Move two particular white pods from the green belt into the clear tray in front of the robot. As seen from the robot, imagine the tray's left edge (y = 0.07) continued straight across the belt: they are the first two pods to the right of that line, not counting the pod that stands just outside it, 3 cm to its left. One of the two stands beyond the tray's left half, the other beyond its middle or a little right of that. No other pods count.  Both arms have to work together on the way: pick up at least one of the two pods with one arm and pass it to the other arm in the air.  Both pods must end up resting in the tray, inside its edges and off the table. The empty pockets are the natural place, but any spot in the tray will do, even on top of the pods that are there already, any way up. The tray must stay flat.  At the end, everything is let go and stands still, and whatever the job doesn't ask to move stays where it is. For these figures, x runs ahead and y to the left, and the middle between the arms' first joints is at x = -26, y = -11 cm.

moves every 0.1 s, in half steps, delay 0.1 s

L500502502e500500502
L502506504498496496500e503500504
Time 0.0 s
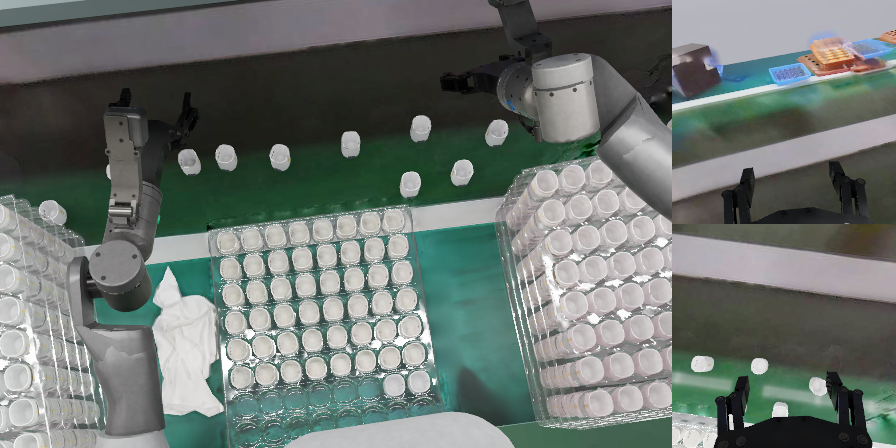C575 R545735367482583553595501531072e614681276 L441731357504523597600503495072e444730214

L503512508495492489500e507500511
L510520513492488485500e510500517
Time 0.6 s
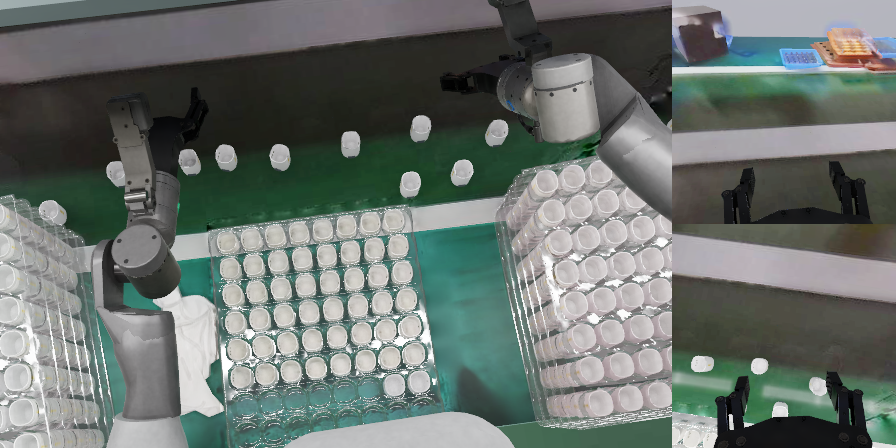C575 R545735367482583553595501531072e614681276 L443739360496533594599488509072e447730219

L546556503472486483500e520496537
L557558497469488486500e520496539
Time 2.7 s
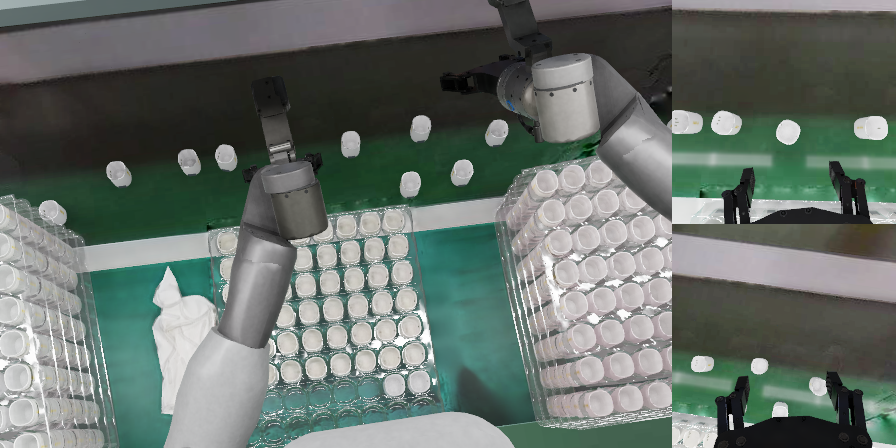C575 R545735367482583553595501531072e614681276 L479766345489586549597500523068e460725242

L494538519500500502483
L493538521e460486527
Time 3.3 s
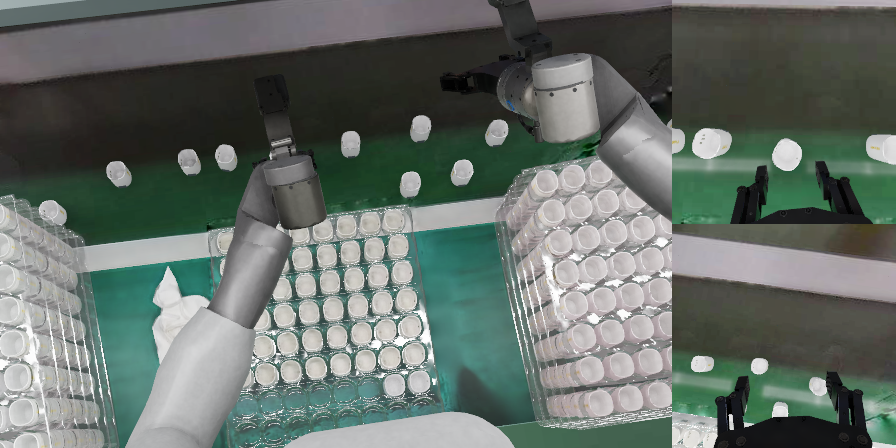C575 R545735367482583553595501531072e614681276 L478777351488586549597500523047e453721248

L492526515
L493518509e482488518
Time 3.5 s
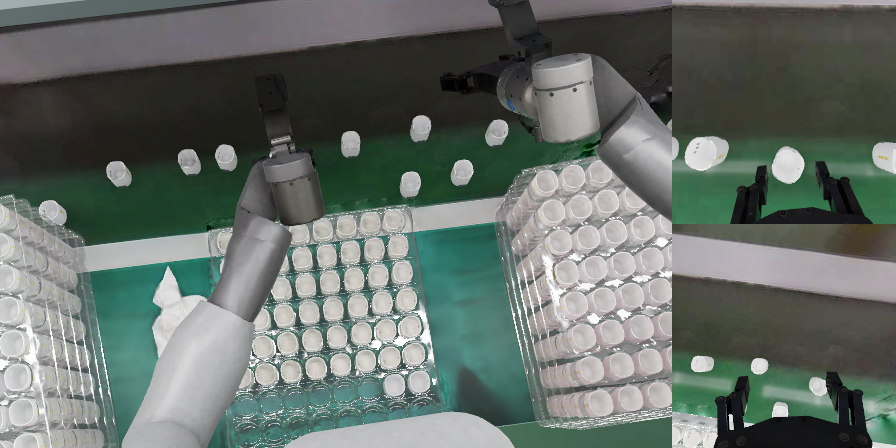C575 R545735367482583553595501531072e614681276 L478780353488586549597500523047e453720249

L495508505500500500475e482490512
L491500505500500502475
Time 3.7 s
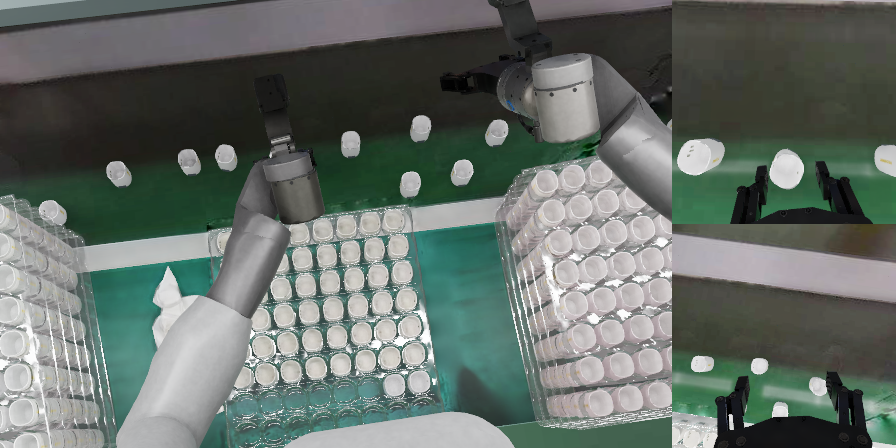C575 R545735367482583553595501531072e614681276 L478782354489587549597500523043e451720251

L498498502500500500484
L500500500500500500493
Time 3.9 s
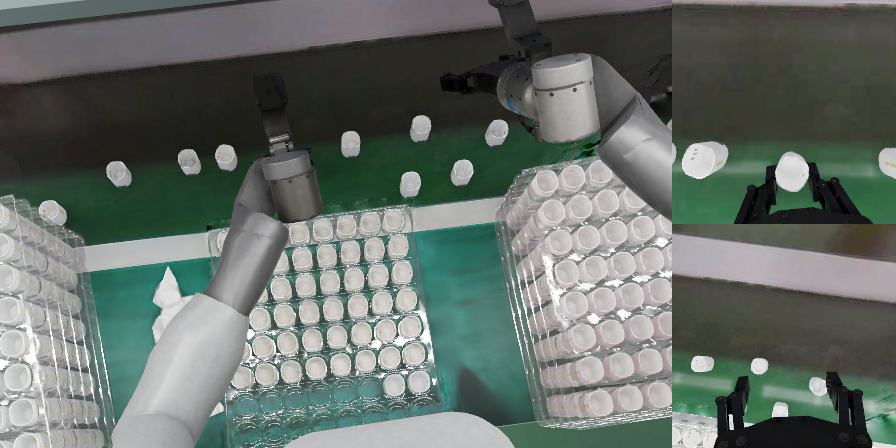C575 R545735367482583553595501531072e614681276 L477782354488587549597500523029e451719251

L500500500500500500493
L500500500500500500493
L500488500
L500476500
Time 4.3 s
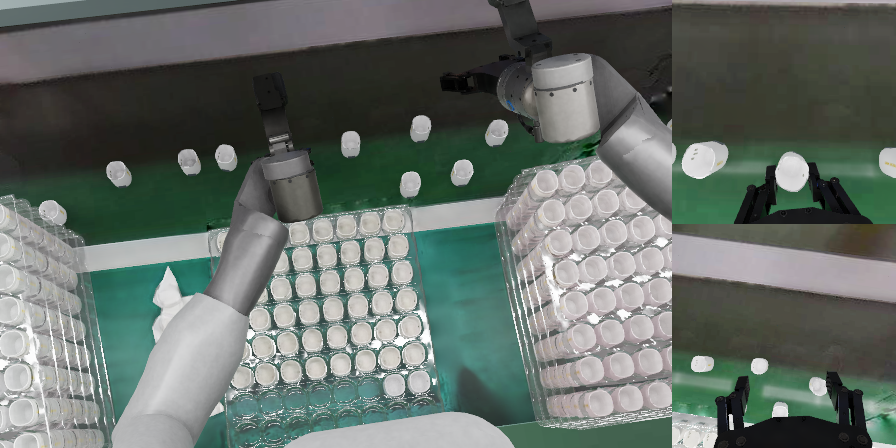C575 R545735367482583553595501531072e614681276 L477781354488587549597500523029e451719251

L502458500
L502446500
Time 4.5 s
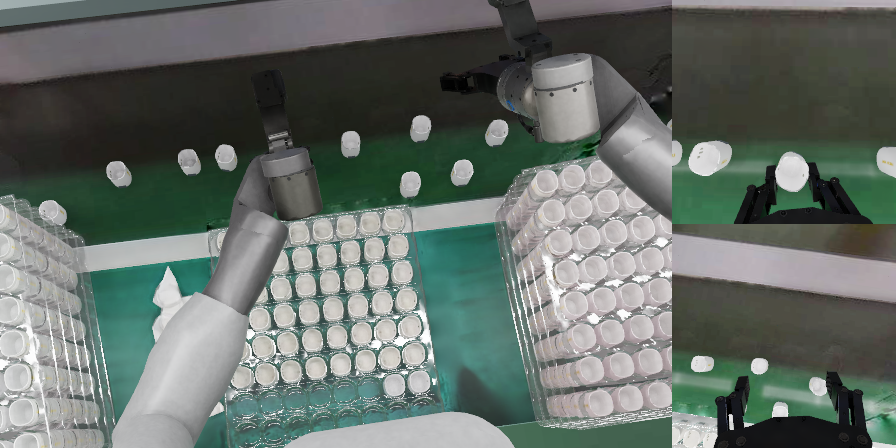C575 R545735367482583553595501531072e614681276 L477778354488587548597501523029e451719251

L504440502e491494509
L504438502e489492511
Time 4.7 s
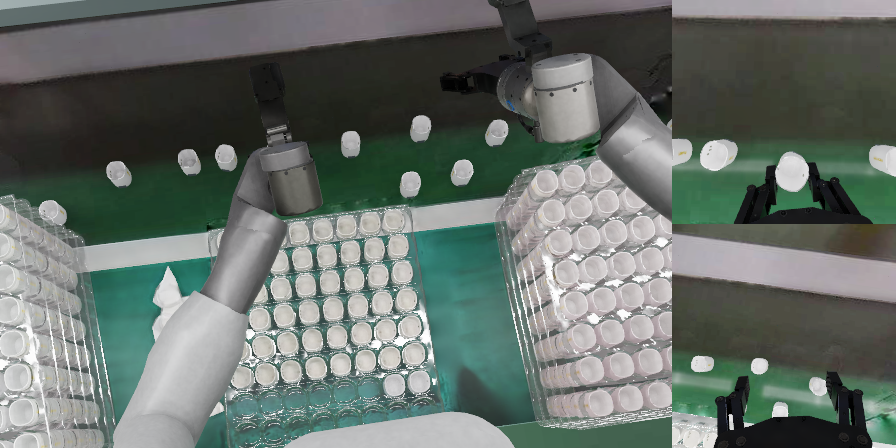C575 R545735367482583553595501531072e614681276 L477773353488587548597500523029e451719252

L497458506
L500484504
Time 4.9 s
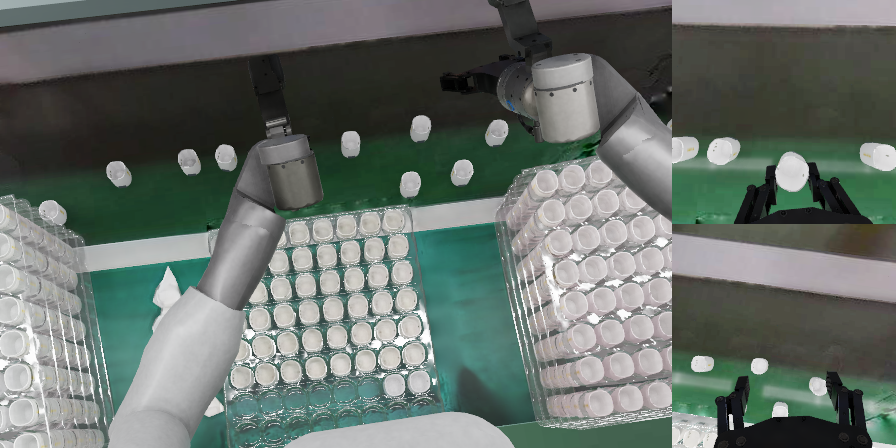C575 R545735367482583553595501531072e614681276 L477768354488587548597500523029e450718253

hold
hold
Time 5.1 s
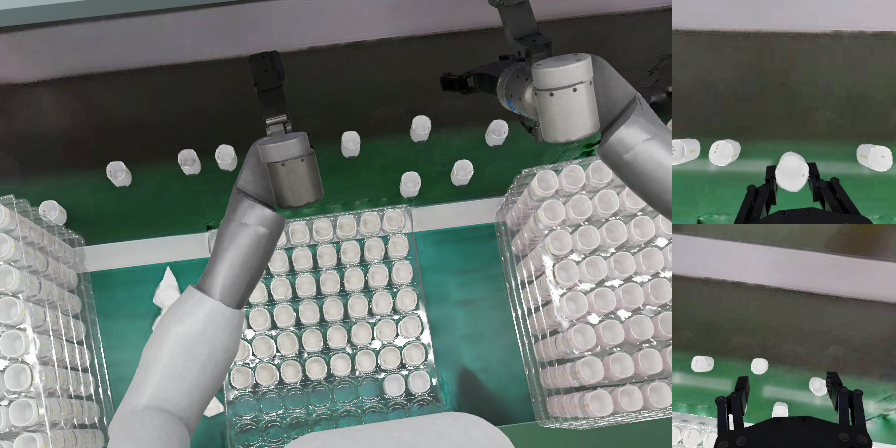C575 R545735367482583553595501531072e614681276 L477767354488587549597500523029e450718253

R493492495505494511474 L510486503502504486490
R487486490512486522474 L521474509504510470490
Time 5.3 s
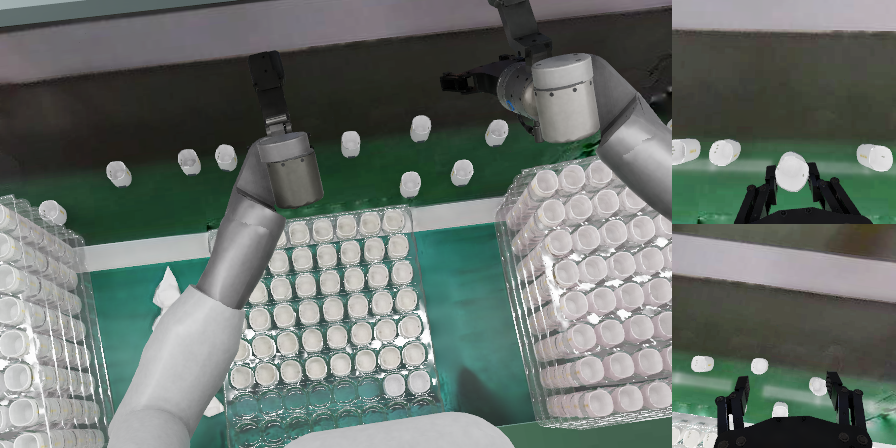C575 R544734367480582554595502532068e615681275 L478766354490587549598498522029e449718253

R488480484513486524483 L527458513504510464490
R484478480511486524500 L529450512502510464490e461488507
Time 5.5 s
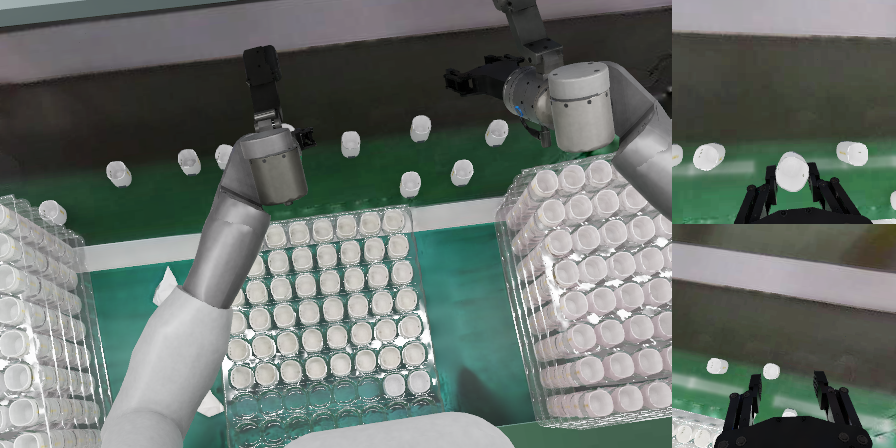C575 R542732366470577556592508537048e618680272 L481763355503587550597487518029e447718252

R478472481513484524500 L535442512504512464490e458482511
R482472482513486524500 L526438517506510468490
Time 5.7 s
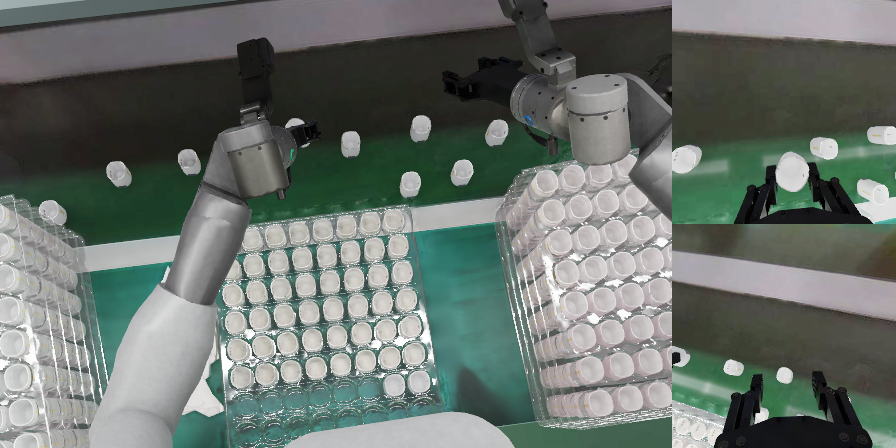C575 R540729364460571558589515543047e622679268 L485758356517585550595473514029e444717253

R480472482513486524500 L533438514504510464490
R482470482513486524500 L533436514504510464490
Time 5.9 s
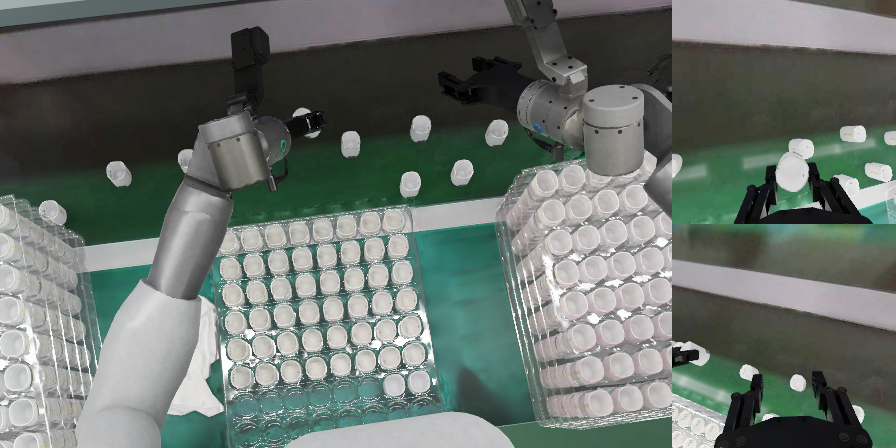C575 R537726363451564559585520549047e625678265 L489752357529582550592461510029e441716254

R482470484511486524500 L529436512504510464490e464480512
R484468486511486524500 L529438510504510464490e460476513
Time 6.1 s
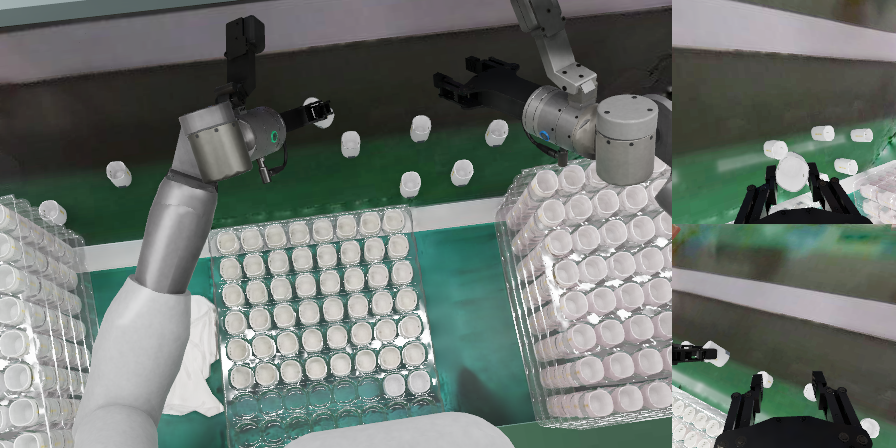C575 R535723361442557559580525554047e627678262 L493745358543576549586448505029e439715254

R483468488513484524500 L519444510504510468490
R487468488513486524500 L527442509502512466490
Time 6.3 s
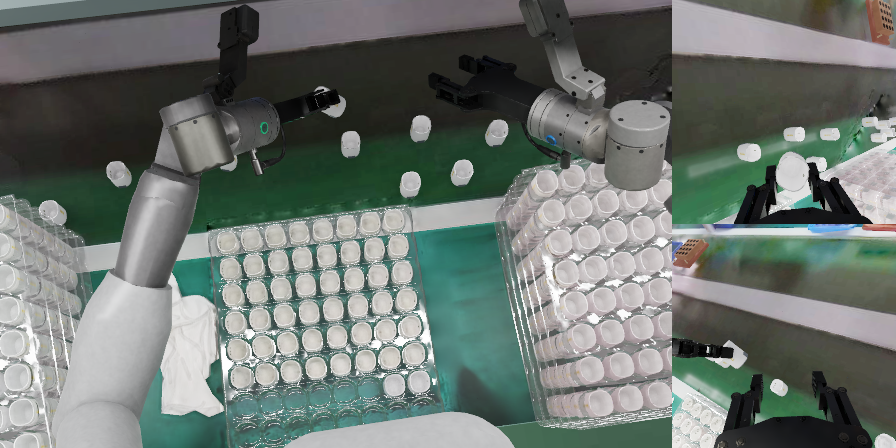C575 R533719359434549557574529560047e628677260 L496739359554569549578438501029e435713255

R489468491513486524500 L523438509502510464490
R487466490513486524500 L523436509502510464490e475478511
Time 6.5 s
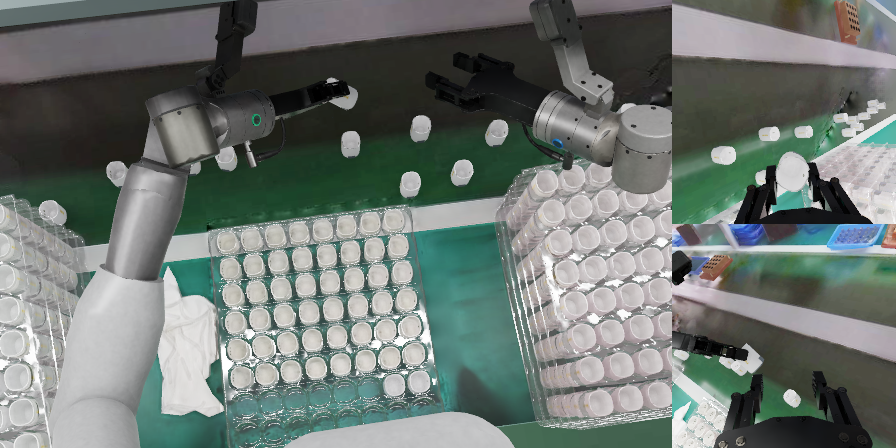C575 R531715358427539556568533566047e629677258 L499733359564561546570428497029e434711256

R489466495511486524500 L523436507502510464490e470476513
R489466495511486524500 L515440508504510468490
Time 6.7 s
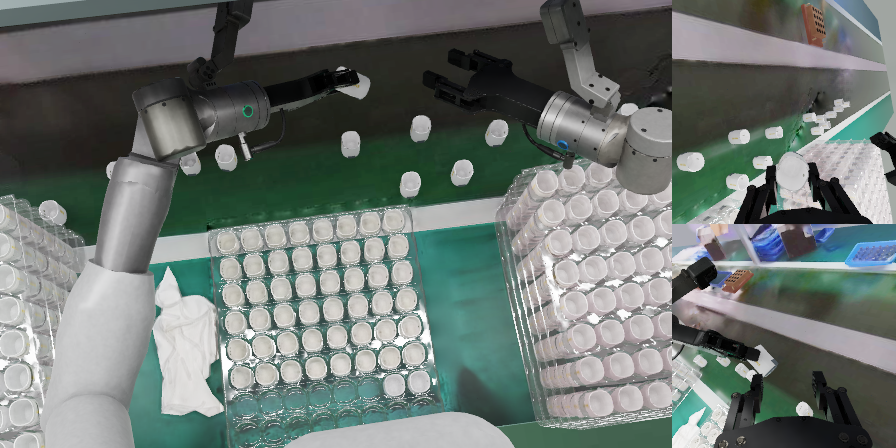C575 R529711357421530553561535571047e629678258 L503726360574550544558419494029e433710257

R488464497513486524500 L518438504504510466490
R487464494513486524500 L517434506502510464490
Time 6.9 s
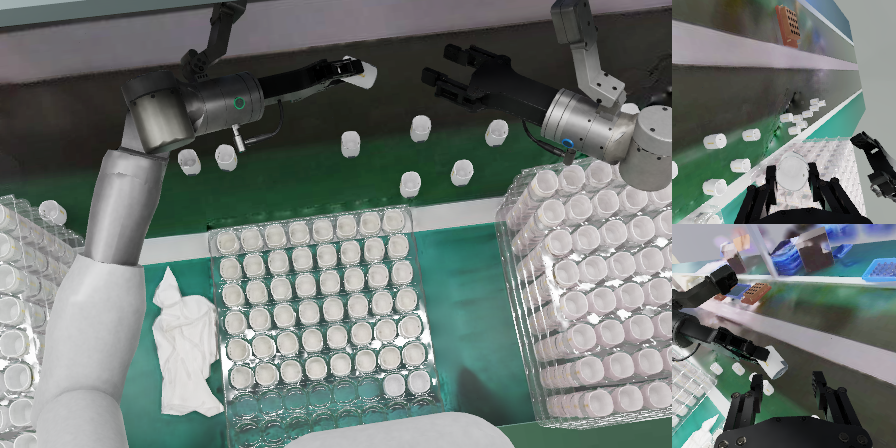C575 R528707356416520550554537576047e628679258 L504719360581541542548413490029e431708259

R488462497513486524500 L518432504502512464490e488476517
R490462499513486524500 L516432504502510464490e484472518
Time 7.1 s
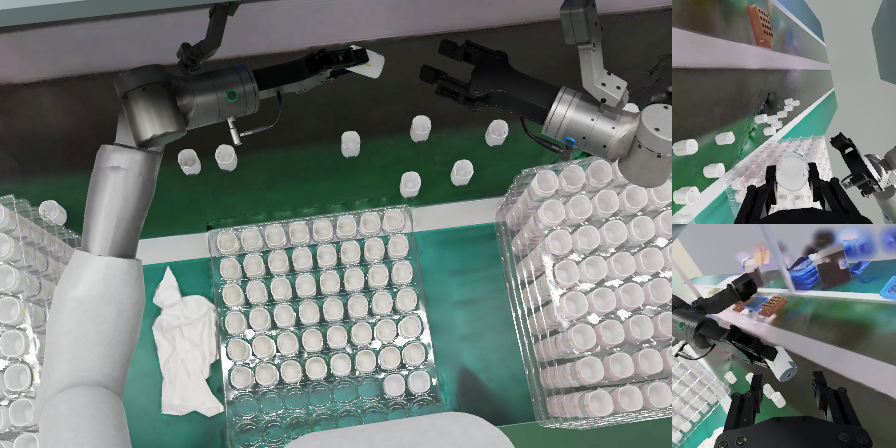C575 R526703355412510546546537581047e627680259 L507712360588528538535407488029e432707260

R492462501513486524500 L506440503502510468490
R490462501513486526500 L508438501502512466490
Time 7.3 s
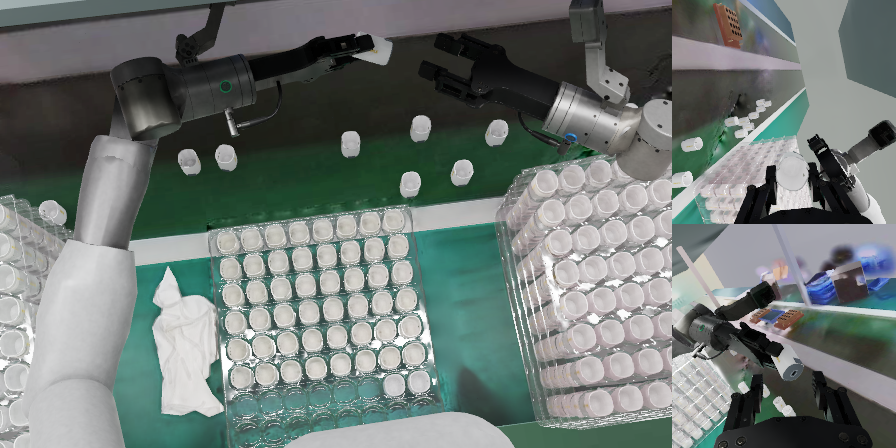C575 R525699355409501541538537585047e626682260 L508705360592516535523404486029e430704262

R492460503513486526500 L506432501502510464490
R492460503513484524500 L502430500503510462490e498476518
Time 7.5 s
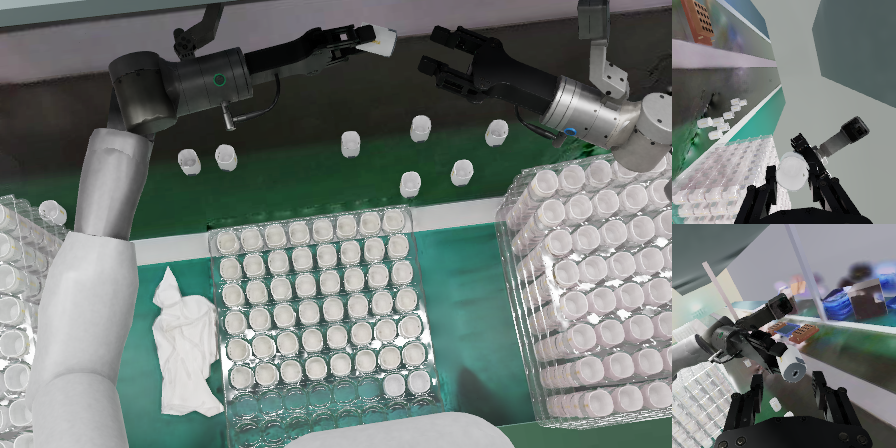C575 R524695355407490535530536588047e623685262 L509698360595504531510402484029e431703264

R497474506508492515500 L500460500501506478490e490478513
R499490506 L498498504
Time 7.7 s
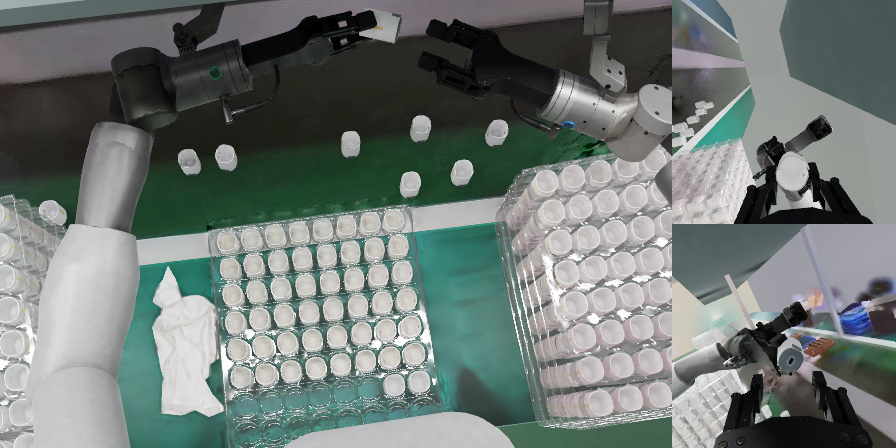C575 R523692355406482530523534591047e620687264 L509691359596491528496402483029e432701265

L500504502
hold
